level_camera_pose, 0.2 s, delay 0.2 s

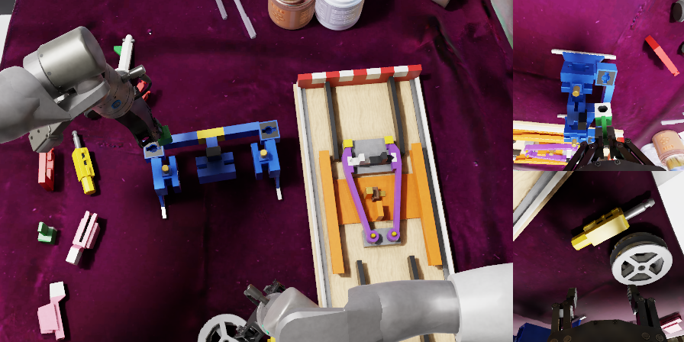R 1 1026 120, -22 96 16, -58 1 -81, 63. L -153 942 380, 24 97 8, -35 1 94, 6. Camera 1113, 0 95 32, 100 0 0
R500756280478596516442501419063 L462736345524597508465501594006

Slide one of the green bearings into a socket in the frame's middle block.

R496759276478597513448500415064 L469737337526596506477500597000
